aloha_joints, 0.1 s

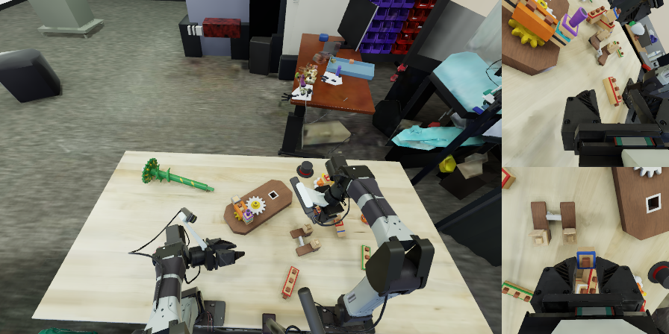R joints 7 99 90 -77 -12 -104, 327 -172 128, 4 23 -97, 93 36 12, 31. L joints 19 55 27 -57 71 37, 179 121 130, 34 -88 -33, -54 -47 70, 57. Camera -58 76 865, 63 1 -78, 4 -100 2
[0.333, 0.967, 0.470, -0.988, 1.236, 0.652, 0.61, 0.121, 1.721, 1.572, -1.347, -0.218, -1.824, 0.33]

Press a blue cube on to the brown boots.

[0.335, 0.979, 0.443, -0.982, 1.305, 0.641, 0.62, 0.121, 1.748, 1.529, -1.416, -0.243, -1.833, 0.00]
